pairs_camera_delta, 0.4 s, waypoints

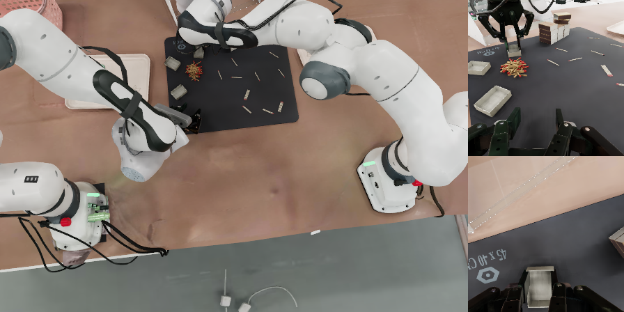R -131 -414 1161, 1 24 97, 99 14 -5, 32. L -150 -166 1082, 37 -63 68, 90 41 -11, 50. Camera 1040, -1 -25 -97

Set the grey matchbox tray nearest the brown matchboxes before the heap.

R: position x=+0 y=+0 z=-41 rotation rx=-0.3 ry=-0.1 rz=+0.0 grip=-1 | L: position x=-1 y=+0 z=+0 rotation rx=+0.0 ry=+0.1 rz=-0.1 grip=+1
